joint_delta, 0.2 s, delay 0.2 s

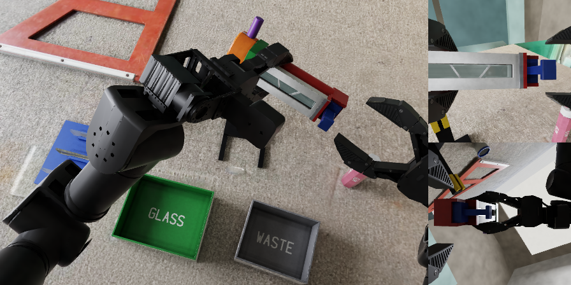R joints -7 -19 -14 -92 -3 -48 69, 474 -166 265, 46 89 5, 44 -28 86, 80. L joints -35 15 -32 -120 -64 13 -77, 538 -25 271, 73 -47 -50, -43 26 -87, 52. Camera 157 -5 761, 40 10 -91, 25 -97 0

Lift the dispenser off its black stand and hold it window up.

R493490511509498493494499 L496503495497503505505486
